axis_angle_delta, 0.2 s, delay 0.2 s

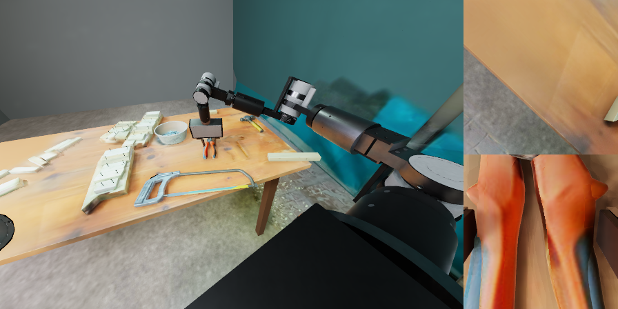R 721 -283 20, 30 -16 -94, -48 -88 0, 52. L 540 436 252, 58 1 -82, 47 -83 32, 74. Base. Head -34 38. Camera 123 -32 458, 66 -42 -62, -55 -84 0

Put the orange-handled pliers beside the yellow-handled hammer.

right position: 0.0 -0.3 2.1; rotation: -0.67 0.63 -0.39 0.3; gripper: 1.2
left position: 0.0 0.0 0.0
base: 0.0 0.0 0.0
head: 0.1 0.0
